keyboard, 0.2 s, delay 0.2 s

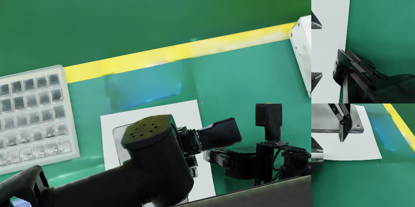R 123 881 109, -60 75 28, 80 58 14, 9. L 68 891 111, 24 97 6, 27 0 -96, 70. Camera 907, 0 97 25, 100 0 0

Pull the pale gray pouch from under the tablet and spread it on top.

R> d15 r5 w4 l2 x9 L> a1 x1
